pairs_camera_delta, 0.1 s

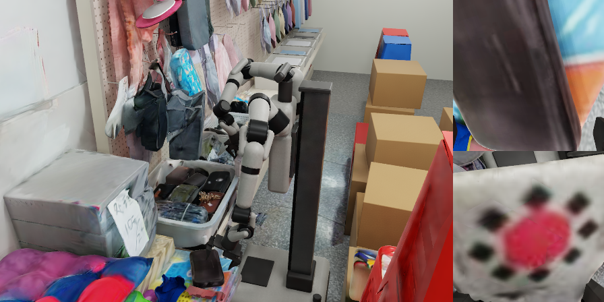R 65 33 1992, 23 87 43, 79 9 -61, 50. L -29 409 1595, -38 80 46, 91 41 3, 87. Camera 1750, 0 -90 -43

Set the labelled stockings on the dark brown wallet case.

R: position x=-1 y=+0 z=-1 rotation rx=+0.1 ry=+0.1 rz=+0.5 grip=-7 | L: position x=+1 y=-15 z=-5 rotation rx=+0.5 ry=+0.1 rz=+0.2 grip=+2
